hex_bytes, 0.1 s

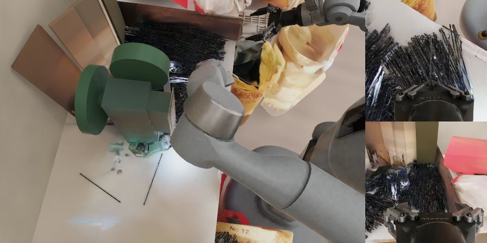R 233 815 647, -80 57 20, 24 -1 97, 102. L 58 976 405, -6 99 13, 39 14 -91, 3. Camera 1023, 0 94 33, 100 0 0

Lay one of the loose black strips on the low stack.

80080080080080080000080180D8137FA8087F3FFF
